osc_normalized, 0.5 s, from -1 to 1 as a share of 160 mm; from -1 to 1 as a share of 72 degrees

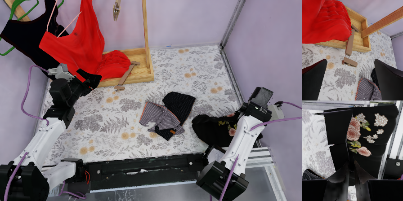R 136 -448 152, 19 -48 -86, -98 -9 -17, 9. L 374 208 225, 93 -26 -26, -3 -77 63, 86. Camera -131 -41 898, 48 -2 -88, -8 -100 -2

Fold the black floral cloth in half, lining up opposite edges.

[-0.263, -0.043, -0.268, 0.001, -0.012, -0.004, 1.00, 0.000, 0.000, 0.000, 0.000, 0.000, 0.000, -1.00]
